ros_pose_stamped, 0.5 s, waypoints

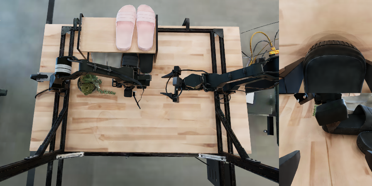R -1 -110 99, 7 89 -46, 100 -8 1, 79. L 23 69 24, 12 1 -99, 4 100 1, 68. Camera -204 16 978, 18 0 -98, 1 -100 1
right_pose: {position: {x: -0.0010, y: -0.1097, z: 0.0990}, orientation: {x: -0.627, y: -0.580, z: -0.384, w: 0.351}}
right_gripper: {position: 0.0794}
left_pose: {position: {x: 0.0231, y: 0.0693, z: 0.0243}, orientation: {x: 0.020, y: 0.998, z: 0.005, w: 0.058}}
left_gripper: {position: 0.0683}

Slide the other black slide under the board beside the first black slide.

right_pose: {position: {x: -0.0010, y: -0.1101, z: 0.0993}, orientation: {x: -0.625, y: -0.577, z: -0.390, w: 0.354}}
right_gripper: {position: 0.0798}
left_pose: {position: {x: 0.1141, y: 0.0692, z: 0.0219}, orientation: {x: 0.022, y: 0.998, z: 0.003, w: 0.063}}
left_gripper: {position: 0.0274}
